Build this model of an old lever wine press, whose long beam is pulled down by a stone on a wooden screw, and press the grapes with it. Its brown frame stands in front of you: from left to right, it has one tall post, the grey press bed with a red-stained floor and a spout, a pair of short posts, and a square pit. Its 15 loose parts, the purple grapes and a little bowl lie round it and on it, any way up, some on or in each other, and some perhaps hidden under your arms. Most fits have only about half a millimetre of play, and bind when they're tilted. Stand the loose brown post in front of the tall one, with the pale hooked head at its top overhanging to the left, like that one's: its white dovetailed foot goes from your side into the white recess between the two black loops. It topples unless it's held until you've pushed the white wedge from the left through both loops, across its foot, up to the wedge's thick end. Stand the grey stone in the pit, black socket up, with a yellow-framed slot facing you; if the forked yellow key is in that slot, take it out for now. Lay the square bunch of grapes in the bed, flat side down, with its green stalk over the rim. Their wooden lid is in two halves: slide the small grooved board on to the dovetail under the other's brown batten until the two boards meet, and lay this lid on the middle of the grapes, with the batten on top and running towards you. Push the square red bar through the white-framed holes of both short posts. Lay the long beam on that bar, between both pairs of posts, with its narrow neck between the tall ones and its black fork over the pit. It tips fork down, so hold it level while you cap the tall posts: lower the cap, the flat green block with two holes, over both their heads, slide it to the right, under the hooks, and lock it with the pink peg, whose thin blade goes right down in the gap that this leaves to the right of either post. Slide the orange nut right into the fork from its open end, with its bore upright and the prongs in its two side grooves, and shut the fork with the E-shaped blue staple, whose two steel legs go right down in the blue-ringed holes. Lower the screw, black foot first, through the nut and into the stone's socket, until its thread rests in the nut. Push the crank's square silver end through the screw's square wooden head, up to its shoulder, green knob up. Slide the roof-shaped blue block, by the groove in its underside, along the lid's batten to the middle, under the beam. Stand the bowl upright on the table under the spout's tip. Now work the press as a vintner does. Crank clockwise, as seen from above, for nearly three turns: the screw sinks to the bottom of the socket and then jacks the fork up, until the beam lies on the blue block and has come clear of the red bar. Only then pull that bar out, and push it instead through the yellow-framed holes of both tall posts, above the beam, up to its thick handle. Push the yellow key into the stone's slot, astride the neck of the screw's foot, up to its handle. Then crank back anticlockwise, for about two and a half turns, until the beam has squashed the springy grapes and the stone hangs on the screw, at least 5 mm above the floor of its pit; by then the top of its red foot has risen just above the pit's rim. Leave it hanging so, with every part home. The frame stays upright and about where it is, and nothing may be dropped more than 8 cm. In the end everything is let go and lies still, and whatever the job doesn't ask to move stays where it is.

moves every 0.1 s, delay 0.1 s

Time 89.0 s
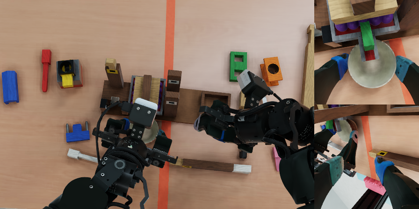C573 R525700299440578518576563482038e565658240 L492725306523578558595495469058e450664238

hold
hold
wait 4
L500501500500499500514
L500500500500499500514
L500500499500500500512
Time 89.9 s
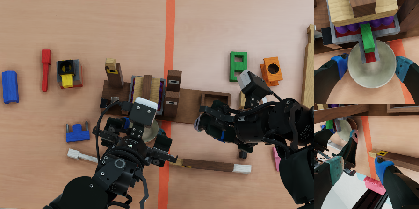C573 R525700299440578518576563482038e565658240 L491726306523578558595495470069e450664238

hold
hold
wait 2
L498491492
L495482483500500501500
L485475488505495500480
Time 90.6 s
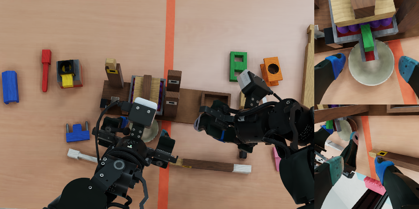C573 R525700299440578518576563482038e565658240 L490722304522578559595495470070e449663236

L480469499512490498480
L471479508514488498488
L466492511512490498500e501496481
L467500509508491499500e504498485
L467503508507491499500
